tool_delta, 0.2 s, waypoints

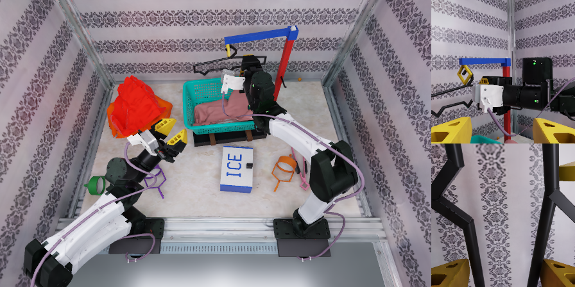R 93 585 655, -17 -1 98, 8 -100 0, 46. L -115 558 373, 69 -41 60, 66 2 -75, 41. Camera 945, -1 87 50, 100 2 0

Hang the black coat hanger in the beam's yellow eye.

R508495499500497500454 L500500500500500500499
